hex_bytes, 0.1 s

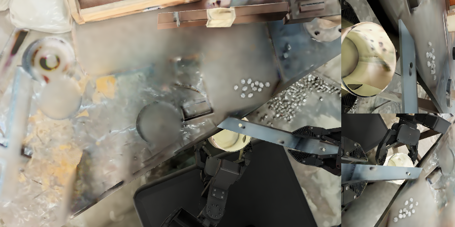R 303 842 27, -62 76 17, 26 0 96, 36. L 167 959 64, 27 46 84, 95 1 -31, 94. Camera 861, 2 99 11, 100 -2 0

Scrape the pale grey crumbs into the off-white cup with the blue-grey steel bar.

81080B80180080C7F4FFF7FF8068047FA801809848
